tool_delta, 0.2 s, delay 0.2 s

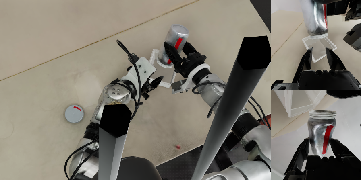R 102 951 475, -54 17 83, -74 -56 -37, 53. L 54 1023 425, 64 48 59, 67 1 -74, 36. Camera 1078, 0 94 35, 100 0 0

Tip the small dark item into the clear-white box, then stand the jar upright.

R504512500500499480459 L492500500500498498501
